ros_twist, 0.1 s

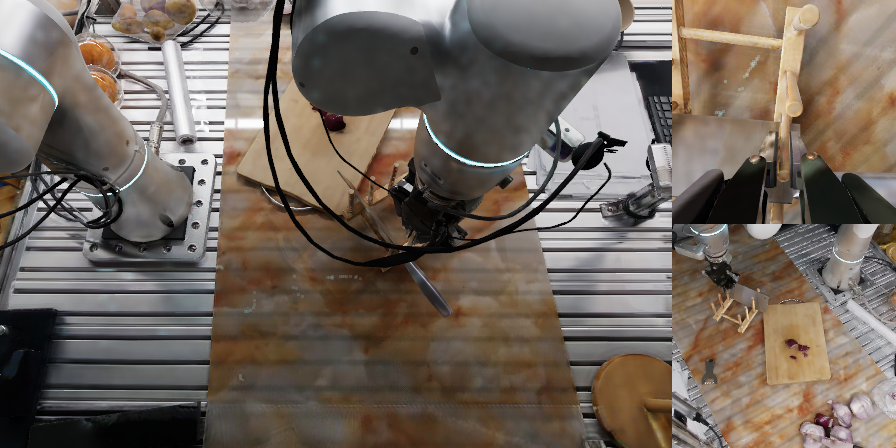R 481 -96 112, 0 0 -100, 64 -76 0, 10. Camera 360 -315 723, -1 36 -93, 100 1 -1

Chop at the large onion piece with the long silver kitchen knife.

twist: {linear: {x: 0.021, y: 0.062, z: 0.018}, angular: {x: 0.00, y: 0.00, z: -0.09}}
gripper: {position: 0.000}
